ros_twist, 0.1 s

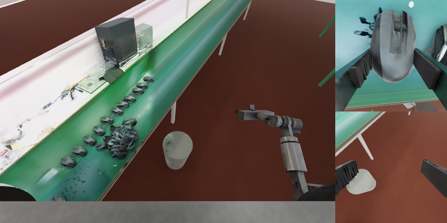R 699 -505 337, 73 0 -69, 1 -100 0, 96. L 32 772 43, 8 -6 -99, 85 -51 10, 54. Base. Camera 63 2 1153, 61 -1 -79, 0 -100 1

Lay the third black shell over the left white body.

right_twist: {linear: {x: 0.000, y: 0.000, z: 0.000}, angular: {x: 0.00, y: 0.00, z: 0.00}}
right_gripper: {position: 0.095}
left_twist: {linear: {x: -0.014, y: -0.002, z: -0.005}, angular: {x: -0.01, y: 0.07, z: 0.02}}
left_gripper: {position: 0.067}
cmd_vel: {linear: {x: 0.000, y: 0.000}, angular: {z: 0.00}}
